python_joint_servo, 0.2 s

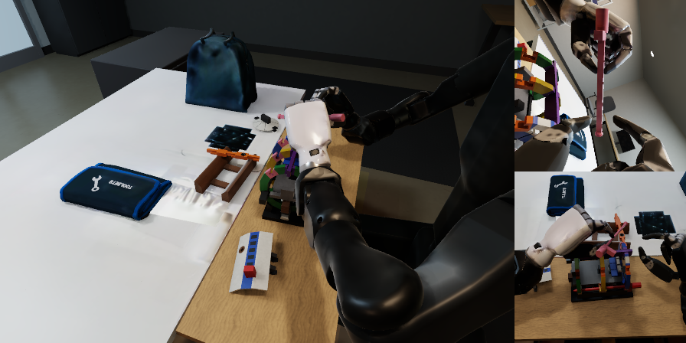R joints -28 -32 50 0 -28 -16 -58, 414 -62 220, 47 88 8, 25 -23 94, 23, tips 9 93 176, 9 137 188, -6 89 119, -24 94 123, -44 99 121. L joints -59 47 -79 -10 21 0 49, 413 8 239, 27 -88 -38, 21 -33 92, 8, tips -13 107 174, -12 141 176, 3 103 116, 23 104 115, 41 111 118. Camera 312 608 570, 28 -72 -63, -93 -36 0
right.servo_j([-0.492, -0.564, 0.868, -0.006, -0.481, -0.277, -1.011])
right.gripper.move(0.023)
right.move_thumb(0.009, 0.093, 0.176)
right.move_index(0.009, 0.137, 0.188)
right.move_middle(-0.006, 0.089, 0.119)
right.move_ring(-0.024, 0.094, 0.123)
right.move_little(-0.044, 0.099, 0.121)
left.servo_j([-1.026, 0.823, -1.383, -0.179, 0.363, 0.000, 0.863])
left.gripper.move(0.008)
left.move_thumb(-0.013, 0.107, 0.174)
left.move_index(-0.012, 0.141, 0.176)
left.move_middle(0.003, 0.103, 0.116)
left.move_ring(0.023, 0.104, 0.115)
left.move_little(0.041, 0.111, 0.118)

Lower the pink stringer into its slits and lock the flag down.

right.gripper.move(0.028)
left.servo_j([-0.996, 0.817, -1.374, -0.197, 0.358, 0.017, 0.892])
left.gripper.move(0.000)
left.move_index(-0.012, 0.142, 0.176)
